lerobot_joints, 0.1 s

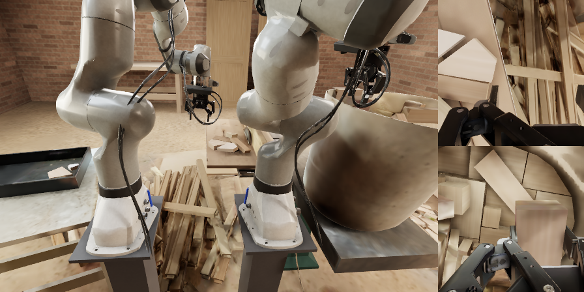R joints -27 -52 -29 -147 -23 98 39, 132 -514 415, 0 0 -100, 98 18 0, 51. L joints -25 17 1 -118 -1 128 -8, 505 1 196, -12 5 -99, 24 97 2, 85. Camera -534 -7 599, 88 -8 -46, -7 -100 4
{"right_j1.pos": -26.6, "right_j2.pos": -52.2, "right_j3.pos": -29.4, "right_j4.pos": -147.4, "right_j5.pos": -22.9, "right_j6.pos": 97.8, "right_j7.pos": 38.6, "right_grip.pos": 58, "left_j1.pos": -24.8, "left_j2.pos": 17.2, "left_j3.pos": 0.7, "left_j4.pos": -118.4, "left_j5.pos": -1.0, "left_j6.pos": 127.7, "left_j7.pos": -8.3, "left_grip.pos": 97}

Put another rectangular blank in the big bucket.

{"right_j1.pos": -27.3, "right_j2.pos": -52.3, "right_j3.pos": -30.8, "right_j4.pos": -151.3, "right_j5.pos": -24.3, "right_j6.pos": 101.8, "right_j7.pos": 38.9, "right_grip.pos": 13, "left_j1.pos": -26.3, "left_j2.pos": 21.6, "left_j3.pos": -0.2, "left_j4.pos": -112.2, "left_j5.pos": -0.3, "left_j6.pos": 125.3, "left_j7.pos": -9.6, "left_grip.pos": 98}
